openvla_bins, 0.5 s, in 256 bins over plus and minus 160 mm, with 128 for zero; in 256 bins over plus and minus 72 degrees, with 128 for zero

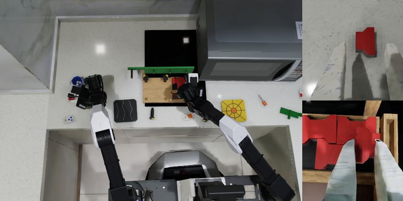R 184 -80 1356, -1 -56 83, 100 -1 1, 21. L -370 -18 1351, -80 -1 61, 23 -93 28, 35. Camera 1336, 0 -28 -96

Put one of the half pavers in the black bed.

130 134 130 126 129 127 0 127 128 128 128 128 128 86
